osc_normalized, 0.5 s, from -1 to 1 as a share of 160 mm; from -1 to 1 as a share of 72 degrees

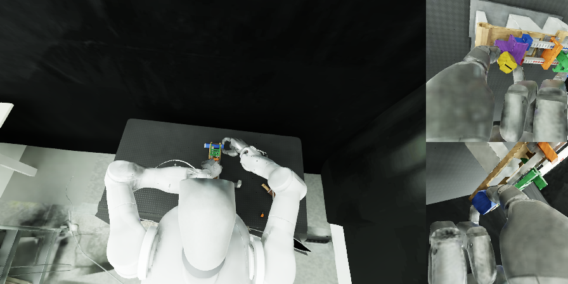R 558 -48 112, 4 70 -71, -100 7 2, 21, tips -41 -83 194, -39 -112 195, -21 -77 97, -3 -80 91, 17 -87 79. L 388 0 145, 23 15 -96, 85 -51 12, 30, tips -44 82 195, -43 119 195, -20 80 100, 0 82 92, 19 85 84. Camera 52 -12 1242, 43 2 -90, 10 -99 2

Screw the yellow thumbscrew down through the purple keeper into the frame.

[0.000, 0.000, 0.000, 0.000, 0.000, 0.000, 1.00, 0.000, 0.000, 0.000, 0.000, 0.000, 0.000, 0.000, 0.000, 0.000, 0.000, 0.000, 0.000, 0.000, 0.000, 0.000, -0.002, -0.029, -0.002, -0.002, 0.004, 0.001, 0.59, 0.010, 0.023, -0.011, 0.009, -0.028, -0.010, 0.000, 0.000, 0.000, 0.000, 0.000, 0.000, 0.000, 0.000, 0.000]
